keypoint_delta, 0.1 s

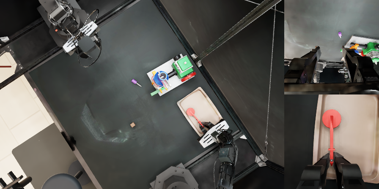R 286 1032 -110, -23 94 25, 78 2 63, 5. L -195 859 203, 39 81 -43, 73 1 68, 44. Camera 1059, 0 100 4, 100 0 0

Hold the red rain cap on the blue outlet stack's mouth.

R501449522511499517503497510 L500500500503499503497499497
